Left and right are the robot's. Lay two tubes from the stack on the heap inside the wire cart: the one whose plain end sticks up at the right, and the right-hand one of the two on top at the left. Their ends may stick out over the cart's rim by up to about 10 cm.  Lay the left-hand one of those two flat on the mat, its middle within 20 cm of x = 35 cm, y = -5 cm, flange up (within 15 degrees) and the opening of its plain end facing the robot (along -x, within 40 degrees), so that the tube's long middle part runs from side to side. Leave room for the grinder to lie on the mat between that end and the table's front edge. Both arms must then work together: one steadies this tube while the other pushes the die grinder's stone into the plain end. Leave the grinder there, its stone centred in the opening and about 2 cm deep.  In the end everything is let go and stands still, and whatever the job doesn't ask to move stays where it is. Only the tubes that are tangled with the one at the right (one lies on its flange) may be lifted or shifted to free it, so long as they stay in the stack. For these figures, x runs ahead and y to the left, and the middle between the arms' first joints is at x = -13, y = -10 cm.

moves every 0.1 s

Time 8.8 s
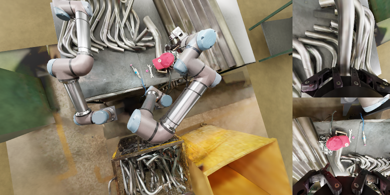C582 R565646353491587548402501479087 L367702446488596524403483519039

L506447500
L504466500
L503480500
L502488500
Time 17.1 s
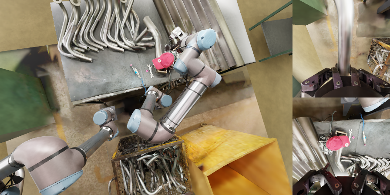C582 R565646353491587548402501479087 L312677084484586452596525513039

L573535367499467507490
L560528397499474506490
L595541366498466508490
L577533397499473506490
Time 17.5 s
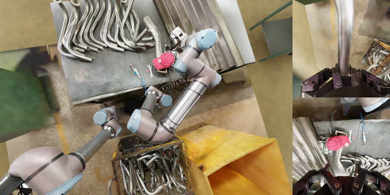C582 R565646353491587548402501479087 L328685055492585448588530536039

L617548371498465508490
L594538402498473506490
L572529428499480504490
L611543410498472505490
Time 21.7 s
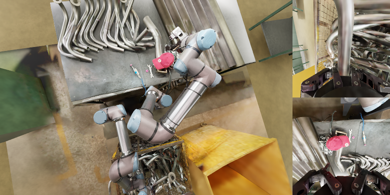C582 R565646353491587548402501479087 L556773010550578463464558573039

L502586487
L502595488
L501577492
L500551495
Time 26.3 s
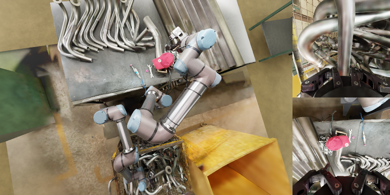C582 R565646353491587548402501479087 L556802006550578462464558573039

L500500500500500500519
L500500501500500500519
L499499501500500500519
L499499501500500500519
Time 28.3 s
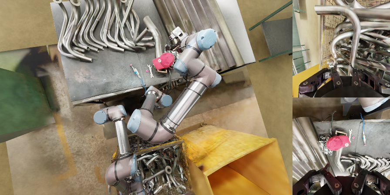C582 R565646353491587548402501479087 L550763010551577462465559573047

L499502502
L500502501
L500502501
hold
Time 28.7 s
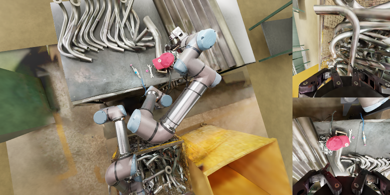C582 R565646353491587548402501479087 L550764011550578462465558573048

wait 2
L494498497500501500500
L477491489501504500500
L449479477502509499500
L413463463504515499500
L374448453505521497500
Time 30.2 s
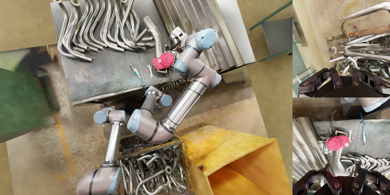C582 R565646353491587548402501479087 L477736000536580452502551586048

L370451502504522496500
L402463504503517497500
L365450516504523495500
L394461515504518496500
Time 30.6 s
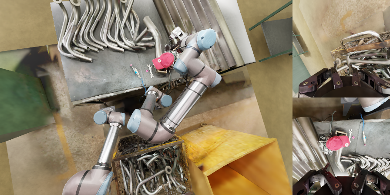C582 R565646353491587548402501479087 L447725000530581449519548586048

L339442534505529494500
L371453530504523495500
L402464526503518496500
L367452547504526494500
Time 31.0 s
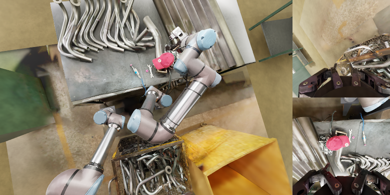C582 R565646353491587548402501479087 L416714000523581447537543582048

L397462540503520495500
L349445571504531492500
L381456560503525494500
L410466548502519495500
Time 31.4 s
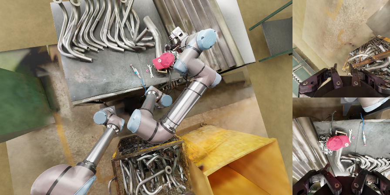C582 R565646353491587548402501479087 L385703013515582445556539573048

L384456576503527494500
L411466561502521495500
L375452601503532492500
L403462582502526493500
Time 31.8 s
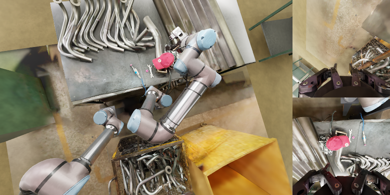C582 R565646353491587548402501479087 L361694030508583444571534561048

L428472564502520495500
L412464594502527493500
L433472575502521494500
L411462616502532492500
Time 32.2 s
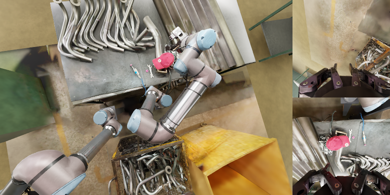C582 R565646353491587548402501479087 L341686050501583445584529546048

L432470593501525493500
L422465626501534491500
L444473598500526493500
L440470626500533491500
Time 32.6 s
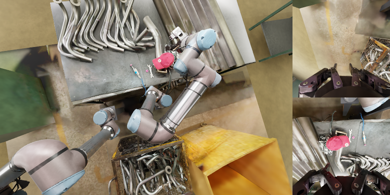C582 R565646353491587548402501479087 L325679073494584446593524527048

L458478597500525494500
L457476621500532492500
L462476636499536491500
L472481611499530492500
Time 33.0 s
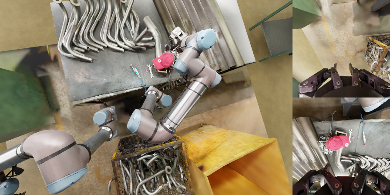C582 R565646353491587548402501479087 L313673100486585449598518503048

L479482620499533492500
L488485619498533491500
L494488620498534491500
L500491614497534492500
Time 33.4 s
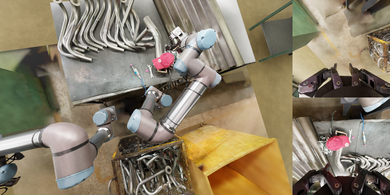C582 R565646353491587548402501479087 L308668134478586453595510472048

L505494599497530493500
L507496579498525494500
L507498556498518496500
L505499535499512497500
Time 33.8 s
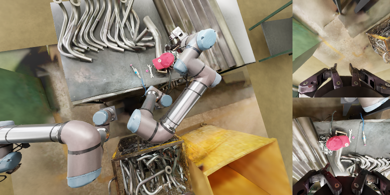C582 R565646353491587548402501479087 L309667154472586457587504452048

L503500520499507498500
L502500510499504499500
L501500505
L501500502
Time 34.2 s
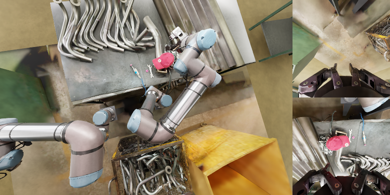C582 R565646353491587548402501479087 L310667158471586458585503448048

hold
R500499502
R501496507499501501500
R501492516497501503500
R502487527496502504500
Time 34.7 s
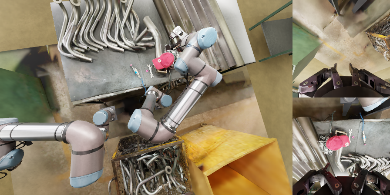C582 R565645354490588547402500479087 L310667158471586458585503447048

R502483540493503506500
R502482554491504507500
R500483568489505508500
R497487582488505509500
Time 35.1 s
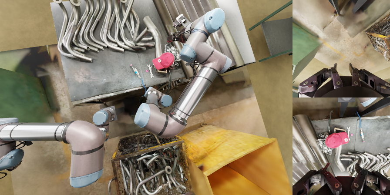C582 R566640366487590542402493483087 L310667158471586458585503447048

R492494595486506509500
R485504607485507509500
R476517617483508508500
R466532624482508507500
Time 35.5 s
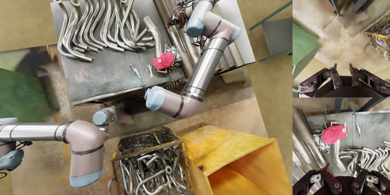C582 R563640390481593531402484490087 L310667158471586458585503447048

R470530597486506505500
R461542598485506504500
R451556599485507503500
R459547578488505502500
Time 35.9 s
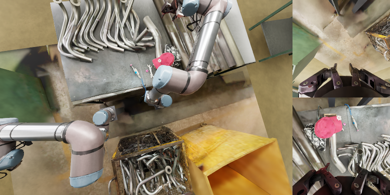C582 R555649415479596520402479497087 L310667158471586458585503447048

R448561582486506501500
R437575582486506500500
R448563565488505500500
R437577566488506499500
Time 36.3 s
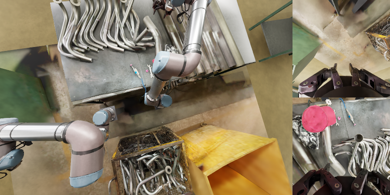C582 R544662432479597512402478504087 L310667158471586458585503447048

R430587562487506498500
R442572548490505498500
R435582545489505498500
R431588540489505497500
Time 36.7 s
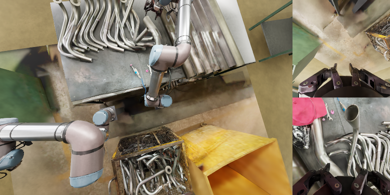C582 R529680446481598503402480510087 L310667158471586458585503447048

R427594535489505497500
R427595529489505496500
R433589522491504496500
R444575515492503497500
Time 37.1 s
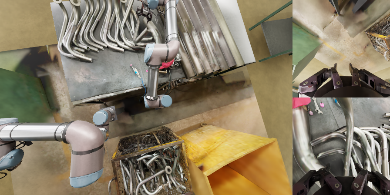C582 R512702455483598495403484516087 L310667158471586458585503447048

R458557509494502497500
R473537505496502498500
R484522502
R492512501
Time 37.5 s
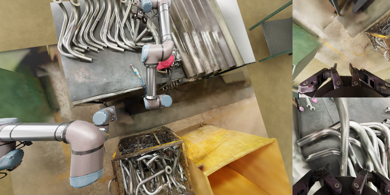C582 R503715457485598491403487518087 L310667158471586458585503447048

R496507500
R498504500
R499503500
hold
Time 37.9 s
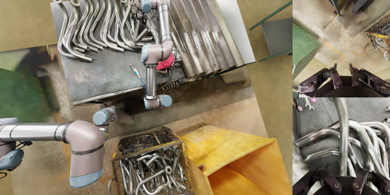C582 R502716457485598491403487519087 L310667158471586458585503447048

hold
hold
hold
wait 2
R498505500500500500460
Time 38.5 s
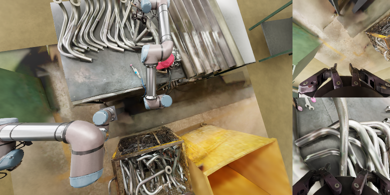C582 R502716457485598491403487519087 L310667158471586458585503447048

R496510499500500500460
R494516499500500500460
R494517499
R493519499500500500468
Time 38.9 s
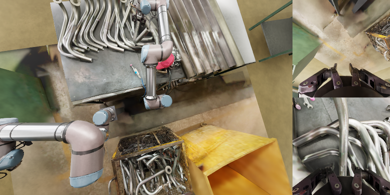C582 R501719457485598491403487519063 L310667158471586458585503447048

R493520499500500500483
R493522498
R494519498
R495520498
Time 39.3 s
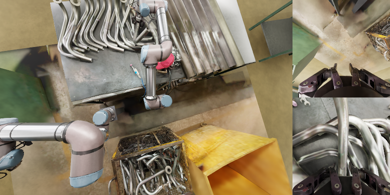C582 R499723457485599491403487519047 L310667158471586458585503447048

R496521498
R496522498
R496523498
R496524497
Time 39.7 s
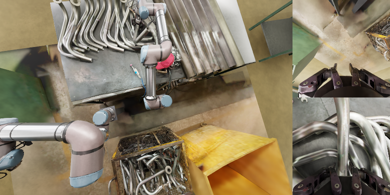C582 R498728457485599491403487519047 L310667158471586458585503447048

R496521497
R497519498
R498514498
R499510499
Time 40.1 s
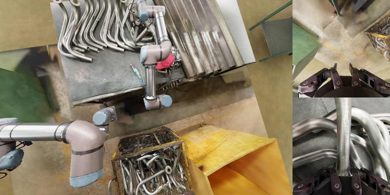C582 R498733456485599491403487519047 L310667158471586458585503447048

R499507499500500500460
R499504499500500500460
R499503499500500500460
R500502499
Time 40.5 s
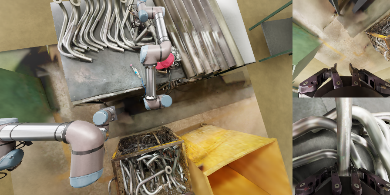C582 R498734456485599491403487519040 L310667158471586458585503447048

R500501499500500500460
R499500499500500500460
R499500499500500500460
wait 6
R504496501500500496490
R509492503501500492490
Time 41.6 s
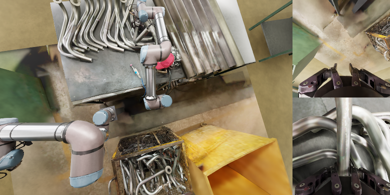C582 R498734456486599491402488519040 L310667158471586458585503447048

R516487503500500486490
R523482504500500480490
R525478499499500478490
R525475494498500476490
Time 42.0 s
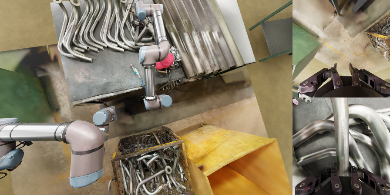C582 R502731456500600491402502518040 L310667158471586458585503447048

R521478487498500480490
R517481483498500483490
R514484480498501487490
R510485480498501489490
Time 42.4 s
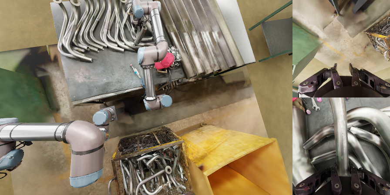C582 R506728453515598488403517518040 L310667158471586458585503447048

R508485479498501493490
R507487477498501495490
R506490476498500497490
R506490476498500498490
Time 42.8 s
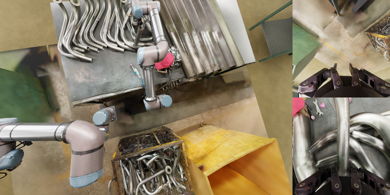C582 R508726447520597486404522518040 L310667158471586458585503447048

R506491477
R506491478499501499490
R507491478
R507490478
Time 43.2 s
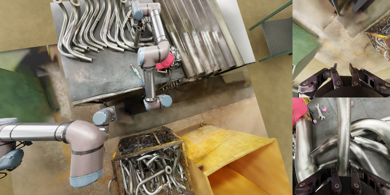C582 R509726442521597484405524518039 L310667158471586458585503447048

R508490478
R508490477
R507491480
R507479477504503503490
